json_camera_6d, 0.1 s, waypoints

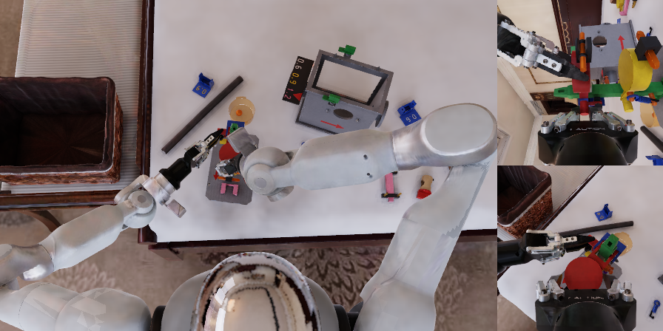R -47 -25 1140, -29 -12 95, 81 -56 18, 73. L -76 -88 1157, 71 -68 19, -2 25 97, 15. Camera 1278, 1 -31 -95
{"right": {"position": [-0.047, -0.025, 1.140], "rotation": [-0.507, -0.823, -0.257, 0.811, -0.556, 0.181], "gripper": 0.073}, "left": {"position": [-0.076, -0.088, 1.157], "rotation": [0.705, 0.690, -0.161, -0.021, 0.247, 0.969], "gripper": 0.015}}

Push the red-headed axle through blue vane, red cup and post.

{"right": {"position": [-0.047, -0.025, 1.140], "rotation": [-0.504, -0.824, -0.261, 0.813, -0.554, 0.178], "gripper": 0.073}, "left": {"position": [-0.075, -0.089, 1.156], "rotation": [0.706, 0.689, -0.162, -0.022, 0.251, 0.968], "gripper": 0.025}}
